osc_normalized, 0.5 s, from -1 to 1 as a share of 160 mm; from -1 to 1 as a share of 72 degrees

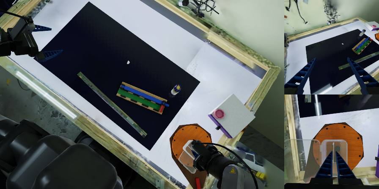R 346 -340 51, 5 36 -93, 99 -12 0, 9. L 339 404 261, 75 -33 -57, -41 -91 -1, 101. Camera 249 -66 927, 18 9 -98, 60 -80 4

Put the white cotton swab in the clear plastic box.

[-0.003, 0.000, 0.197, 0.000, 0.000, 0.000, 0.79, 0.000, 0.000, 0.000, 0.000, 0.000, 0.000, -1.00]
